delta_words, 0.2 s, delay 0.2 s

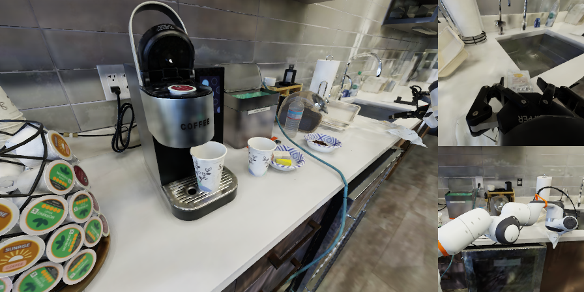R 1029 325 953, -11 51 85, 99 0 13, 88. Camera 379, 2 50 87, 100 -3 0

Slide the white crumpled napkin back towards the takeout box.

R left 2 up 5 tipaway 0 close 1
